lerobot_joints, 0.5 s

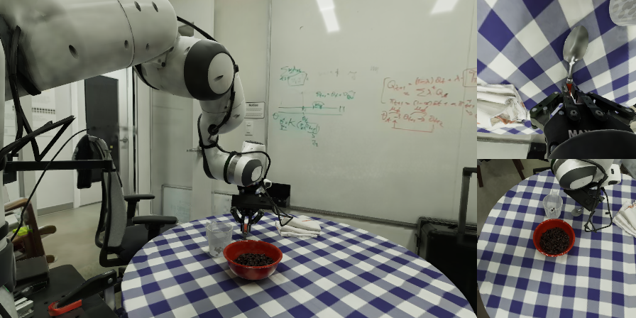R joints 0 64 15 -77 -8 149 -25, 736 189 22, 12 18 -98, -63 78 7, 14. Camera 19 -385 374, 76 65 -9, 65 -76 2
{"j1.pos": 0.5, "j2.pos": 64.2, "j3.pos": 15.0, "j4.pos": -77.1, "j5.pos": -8.1, "j6.pos": 149.0, "j7.pos": -25.1, "grip.pos": 16}

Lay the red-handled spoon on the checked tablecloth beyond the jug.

{"j1.pos": 0.6, "j2.pos": 65.8, "j3.pos": 14.8, "j4.pos": -75.0, "j5.pos": -9.6, "j6.pos": 148.6, "j7.pos": -23.5, "grip.pos": 0}
